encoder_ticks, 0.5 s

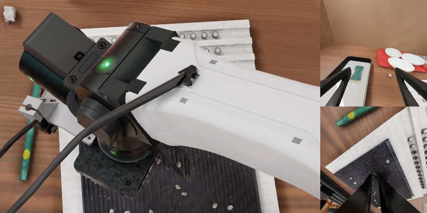R joints 55 102 64 -52 0 -10, 178 -1 45, 0 0 -100, 90 -44 0, 15. L joints 5 2 1 -5 3 -5, 243 265 178, 100 5 -9, 6 -99 11, 95. Camera 4 8 730, 33 -7 -94, 1 -100 7
2669,3208,2777,1457,2051,1935,15,2102,2067,2064,1993,2078,1986,95

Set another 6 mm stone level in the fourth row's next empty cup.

2670,3226,2778,1467,2052,1937,14,2102,2067,2064,1993,2078,1986,95
